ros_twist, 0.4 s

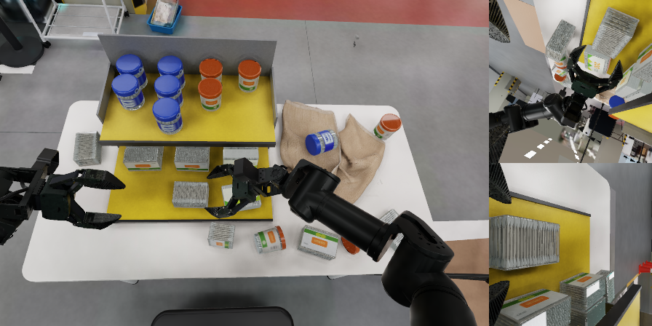R 451 67 44, 3 87 -50, 100 -4 0, 92. L 356 203 237, 0 -95 -31, 41 -29 87, 95. Camera 149 -2 866, 44 -6 -89, -2 -100 6

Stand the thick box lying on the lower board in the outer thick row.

right_twist: {linear: {x: 0.000, y: 0.009, z: -0.004}, angular: {x: 0.00, y: 0.00, z: -0.01}}
right_gripper: {position: 0.046}
left_twist: {linear: {x: 0.000, y: 0.000, z: 0.000}, angular: {x: 0.00, y: 0.00, z: 0.00}}
left_gripper: {position: 0.095}
